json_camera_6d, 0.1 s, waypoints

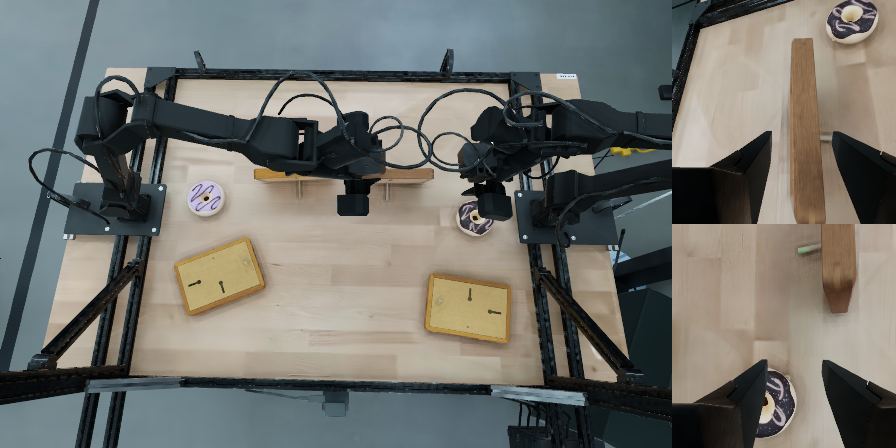R 261 -79 813, -38 28 88, 2 -95 31, 34. L 77 -109 798, 68 -2 74, 0 100 2, 38. Camera 884, -1 -30 -95
{"right": {"position": [0.261, -0.079, 0.813], "rotation": [-0.927, -0.134, -0.351, 0.021, -0.951, 0.308], "gripper": 0.034}, "left": {"position": [0.077, -0.109, 0.798], "rotation": [0.738, 0.010, -0.675, 0.005, 1.000, 0.020], "gripper": 0.038}}

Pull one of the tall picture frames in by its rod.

{"right": {"position": [0.261, -0.079, 0.813], "rotation": [-0.926, -0.136, -0.352, 0.022, -0.951, 0.309], "gripper": 0.035}, "left": {"position": [0.076, -0.110, 0.795], "rotation": [0.739, 0.006, -0.674, 0.012, 1.000, 0.022], "gripper": 0.038}}
